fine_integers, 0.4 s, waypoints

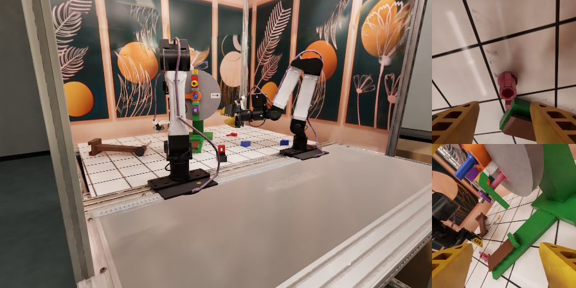R 277 -71 148, 77 63 -12, 42 -63 -65, 70. L 266 190 64, -2 0 -100, 97 -23 -2, 52. Camera -667 608 328, 80 -54 -26, -55 -83 0
27708,-7112,14757,-18645,273,-12623,6962,26573,19049,6398,-24594,-19422,274,5226

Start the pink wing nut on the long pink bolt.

27719,-7107,14732,-18657,268,-12623,7005,27115,19096,2330,-24653,-19574,0,5218
